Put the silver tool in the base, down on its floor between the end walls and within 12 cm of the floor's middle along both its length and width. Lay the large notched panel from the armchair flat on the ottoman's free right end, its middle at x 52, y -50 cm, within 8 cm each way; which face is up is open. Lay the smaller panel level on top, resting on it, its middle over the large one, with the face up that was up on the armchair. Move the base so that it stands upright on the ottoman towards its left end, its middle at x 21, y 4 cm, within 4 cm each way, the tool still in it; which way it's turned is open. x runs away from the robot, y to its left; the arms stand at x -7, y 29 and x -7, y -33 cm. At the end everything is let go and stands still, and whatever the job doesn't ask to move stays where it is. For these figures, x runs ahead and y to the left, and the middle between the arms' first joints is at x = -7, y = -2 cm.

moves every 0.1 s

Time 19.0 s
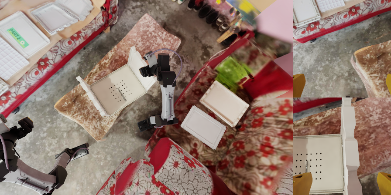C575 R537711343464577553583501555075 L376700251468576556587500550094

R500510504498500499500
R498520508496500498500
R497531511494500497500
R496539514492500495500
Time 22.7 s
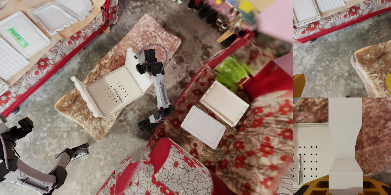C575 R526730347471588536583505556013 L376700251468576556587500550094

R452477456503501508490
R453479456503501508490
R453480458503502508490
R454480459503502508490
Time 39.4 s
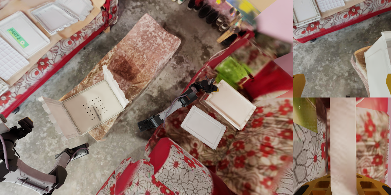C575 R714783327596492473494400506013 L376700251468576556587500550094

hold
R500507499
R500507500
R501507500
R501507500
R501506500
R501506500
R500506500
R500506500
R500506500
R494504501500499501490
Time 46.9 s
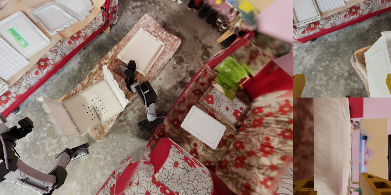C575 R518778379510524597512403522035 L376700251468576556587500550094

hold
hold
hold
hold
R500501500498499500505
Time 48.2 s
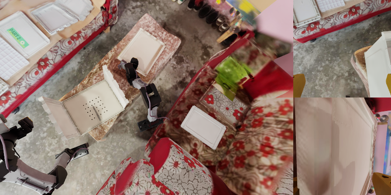C575 R520781379509550586524415547064 L376700251468576556587500550094

R492512501483498519500
R490511499484498519500
R489510497484498518500
R485508492487498515500
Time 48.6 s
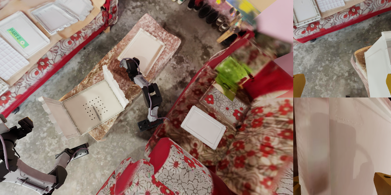C575 R520784378503567574536430562067 L376700251468576556587500550094

R481506487490498513500
R479506482492498511500
R478505480493498510500
R476503477493497509500
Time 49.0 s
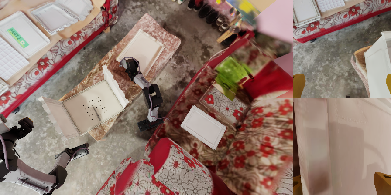C575 R518784376498572569543438566067 L376700251468576556587500550094

R476505473491496508500
R481497474490497508500
R486489475489498507500
R498481480489501509500
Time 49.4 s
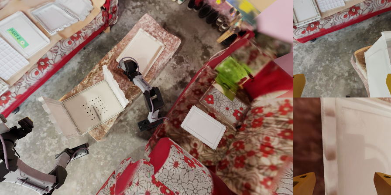C575 R514779368493578562547447571067 L376700251468576556587500550094

R508474486490504512500
R532479491490509515500
R555487495488515518500
R572498495486519519500
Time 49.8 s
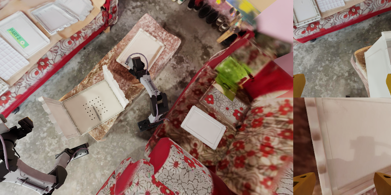C575 R528768366492581558563459566067 L376700251468576556587500550094

R574504493485519520500
R571505490486519521500
R569504488487519522500
R567502485491521521500
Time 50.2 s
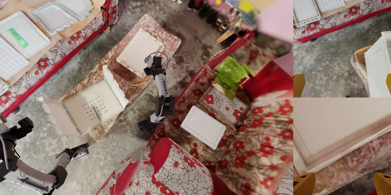C575 R555767364493586550583477551067 L376700251468576556587500550094

R566501482493523520500
R565502474494526517500
R565503469495529516500
R565505461497532513500
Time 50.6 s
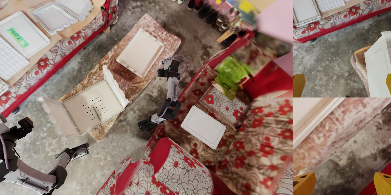C575 R586763357500587550598491516067 L376700251468576556587500550094

R564510453497534512500
R562517444496537510500
R562524439495538510500
R563526437495540509500
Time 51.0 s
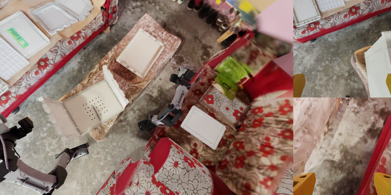C575 R611760341516586549596497473067 L376700251468576556587500550094

R564525436495540507500
R561525435496539506500
R558526433497538506500
R554528431497536506500
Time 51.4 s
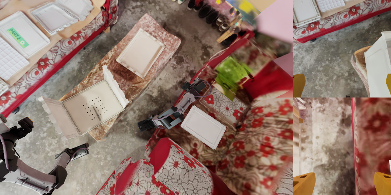C575 R633761323533585540578498438067 L376700251468576556587500550094

R551529430497535506500
R546533428497533506500
R544537427497532507500
R541541426497530508500
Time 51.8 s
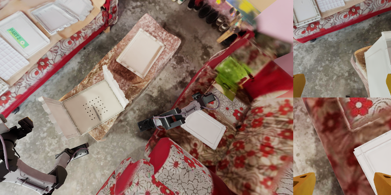C575 R655761297550583523544499410067 L376700251468576556587500550094

R539542425497528508500
R539537426498527506500
R540532427499526504500
R541530427500526503500
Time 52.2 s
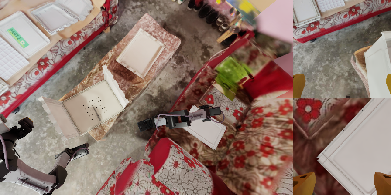C575 R670767271555583505512498401067 L376700251468576556587500550094

R540531426500526504500
R539534427500525504500
R539534427501525504500
R537534430501525504500
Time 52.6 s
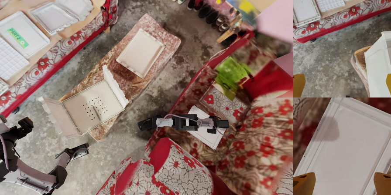C575 R683769249557582491486498401067 L376700251468576556587500550094

R536535432501525503500
R530536438502523504500
R526538442502521505500
R523538448502519506500
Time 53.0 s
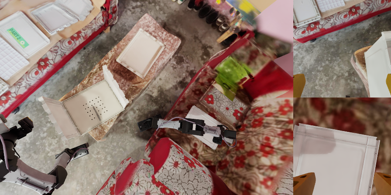C575 R698771225555580475458500409067 L376700251468576556587500550094

R521538452502518505500
R516538462502515506500
R510538470502512506500
R503537483502507507500
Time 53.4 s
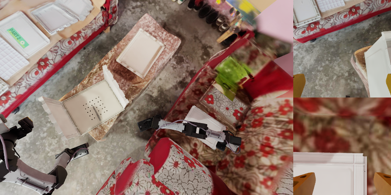C575 R705772213552579467444502417067 L376700251468576556587500550094

R498536492502503507500
R495536497502501507500
R495536498502500508500
R494537498502500508500
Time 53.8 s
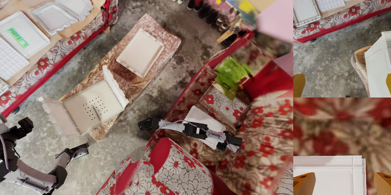C575 R706772212552579466443502418067 L376700251468576556587500550094

R495536498502500508500
R494534499502500507500
R495523500501500505500
R497510500
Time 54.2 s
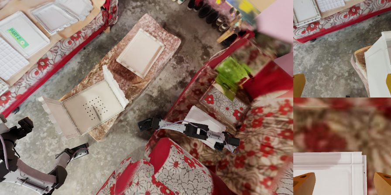C575 R705780211547582467442500418067 L376700251468576556587500550094

R497504501
R497504501
R498504501
R497504501
R498503501
R499502501
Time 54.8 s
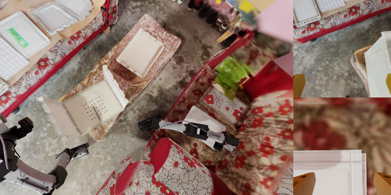C575 R704781211546582467442500418067 L376700251468576556587500550094

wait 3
R504502498
R507505496
R516513490
R524518484
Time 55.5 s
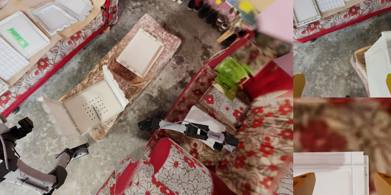C575 R707785210545583467442499419067 L376700251468576556587500550094

R526519481
R525519482
R521516488
R516515493
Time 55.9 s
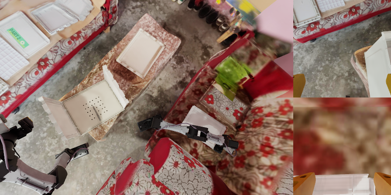C575 R713794204544583466441498419067 L376700251468576556587500550094

R511515497
R511514498501498498500
R509508499501498497500
R507504499501498497500
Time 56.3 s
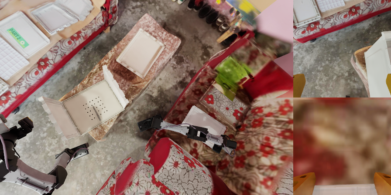C575 R714799204545583466441498419067 L376700251468576556587500550094

R499504505502498500500
R491507510504498503500
R484505516505498504500
R475505522506498506500
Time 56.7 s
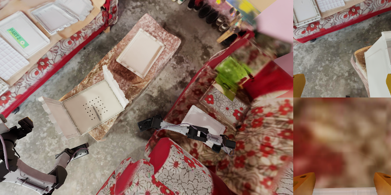C575 R712800204543584466441498419067 L376700251468576556587500550094

R470506527506498506500
R469506530506498506500
R468506534506498506500
R469505537506497505500
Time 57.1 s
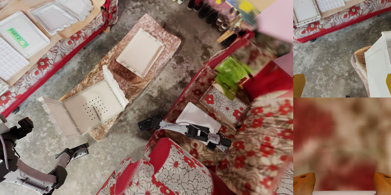C575 R702802209538587469440498420067 L376700251468576556587500550094

R469504539506497505500
R469503539506497505500
R469503538506498505500
R469503537506498504500
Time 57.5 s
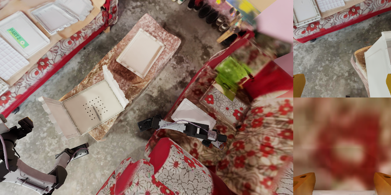C575 R690805218532590472440497420067 L376700251468576556587500550094

R469502537507498504500
R469502537507498504500
R470502537507498504500
R471502537506498504500
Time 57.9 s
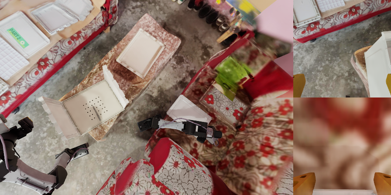C575 R679807226527593475440496420067 L376700251468576556587500550094

R478499531506498502500
R485496525505498501500
R496483515504498499500
R503471510502498498500
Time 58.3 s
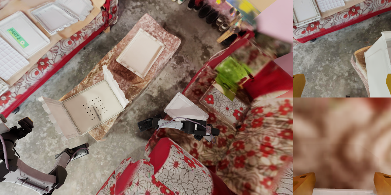C575 R673807231523595478441496420067 L376700251468576556587500550094

R503454513501497496500
R505439516499495493500
R502438527496490489500
R495447536494486489500
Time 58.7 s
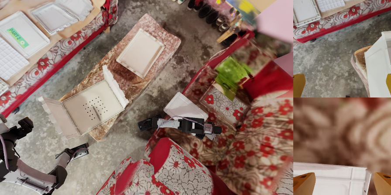C575 R671795236527594478445497417067 L376700251468576556587500550094

R482468545490480492500
R475484549487477494500
R470493553484474495500
R470495554483472494500
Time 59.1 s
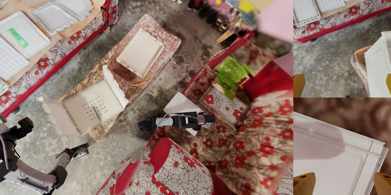C575 R662793254539589476467490406067 L376700251468576556587500550094

R469496557481470493500
R467497558480469492500
R465498561479467492500
R465499561478467492500
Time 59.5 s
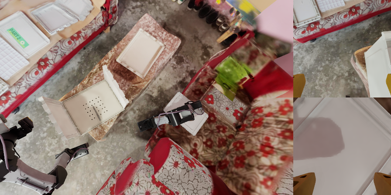C575 R651795273552582478497476403067 L376700251468576556587500550094

R465498562477467491500
R465499562478468490500
R465500562478468490500
R465504561477468491500
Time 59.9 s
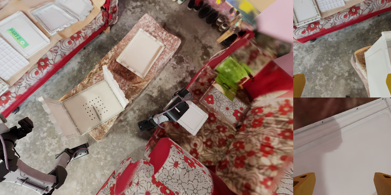C575 R636797300569572488534453418067 L376700251468576556587500550094

R465508558477469492500
R466507557478470491500
R477502546483477492500
R487496538488483492500
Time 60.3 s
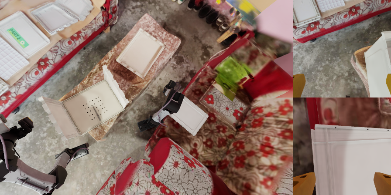C575 R624803315574567496554436446067 L376700251468576556587500550094

R499490526495492493500
R503490517499496495500
R504491512500498496500
R504492511501499497500
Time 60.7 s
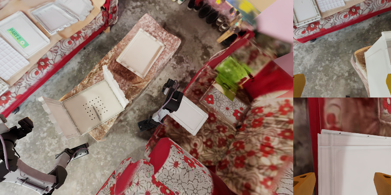C575 R623802318576564497555432451067 L376700251468576556587500550094

R504492511501499497500
R503492512502499497500
R502494510
R501497506
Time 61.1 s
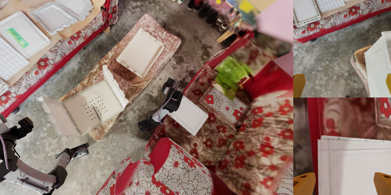C575 R624800320578563498554432451067 L376700251468576556587500550094

R501498503
hold
hold
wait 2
R499504500498500498500
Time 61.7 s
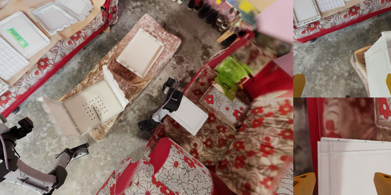C575 R624800321578562498553431451067 L376700251468576556587500550094

R498509499496500496500
R495519497491500491500
R493527494486501487500
R492532492482501484500
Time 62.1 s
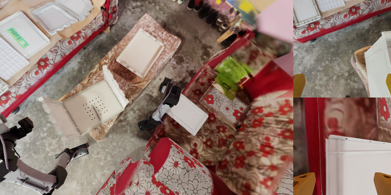C575 R622806322582557495549425457067 L376700251468576556587500550094

R493531490481502481500
R497526489483503480500
R499521488485503480500
R507509484489503483500
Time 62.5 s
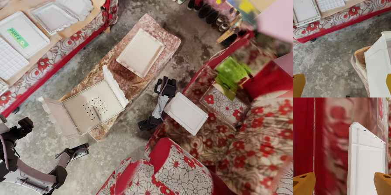C575 R620819320591540486536410475067 L376700251468576556587500550094

R513500481492502486500
R519492476492502490500
R521494464486502495500
R520497458481502498500
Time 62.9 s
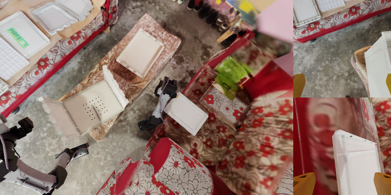C575 R626817318596525487520408467067 L376700251468576556587500550094

R518498461479501500500
R509492470480500501488
R503485478481500502488
R497476486485500501476
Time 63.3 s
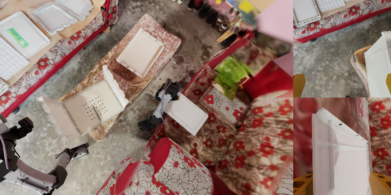C575 R629815312596522483519403482052 L376700251468576556587500550094

R497465493491500498481
R499458496495501496470
R499458494496502495479
R498461493496502495473
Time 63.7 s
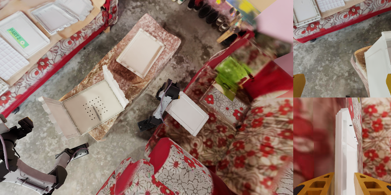C575 R629805312597518483516402488020 L376700251468576556587500550094

R497465493496502496480
R497472495498501498482
R497478497500500499484
R493470504500497498485
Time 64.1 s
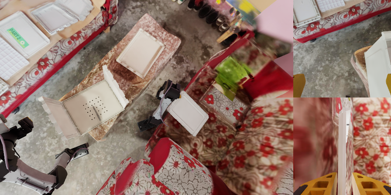C575 R629797312597514480512401491015 L376700251468576556587500550094

R489459509498494497486
R487449514496493496486
R487444513491494496490
R487445507488496496490
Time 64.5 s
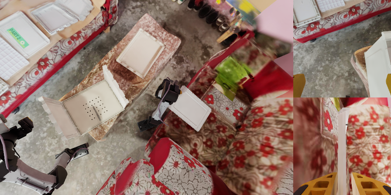C575 R625783320599510490508401488015 L376700251468576556587500550094

R487447503487497495490
R490458498487499496490
R492470495484500498490
R496483492486501499490
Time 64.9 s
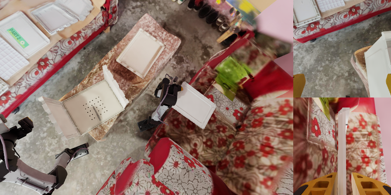C575 R623771323600504493504400493015 L376700251468576556587500550094

R497489491490501500490
R498494491492501501490
R498495492494501501490
R498493492497501500490
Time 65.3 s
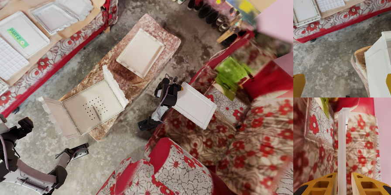C575 R622770322600504492504400498015 L376700251468576556587500550094

R498493493
R499494494
R499497496
R500499498
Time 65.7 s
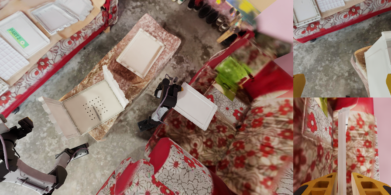C575 R622769321600504492504400500015 L376700251468576556587500550094

hold
hold
hold
hold
R496499505500496500490
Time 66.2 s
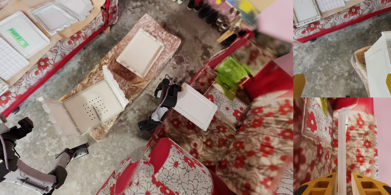C575 R622768321600504492504400500015 L376700251468576556587500550094

R492497510500493500490
R482494523500485500490
R475491535500478501490
R469490545500471501490
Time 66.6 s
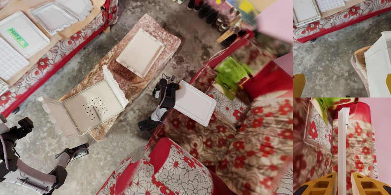C575 R616766326600503504503400500015 L376700251468576556587500550094

R466490550500468501490
R464491552499466501490
R463490553499465501490
R461489554499465501490
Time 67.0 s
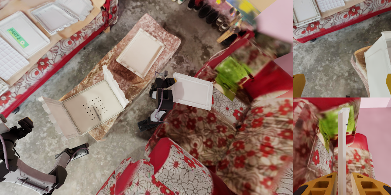C575 R606763338595504531504400501015 L376700251468576556587500550094

R460489554499464501490
R457489554500465501490
R454487554502466502490
R449486553503468502490
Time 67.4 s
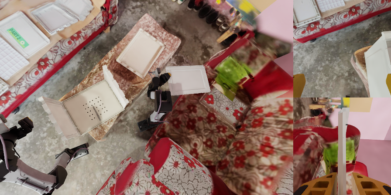C575 R592763352578509562505400508015 L376700251468576556587500550094

R446482552505469503490
R442481548506472503490
R440482544506474503490
R438484540505477504490
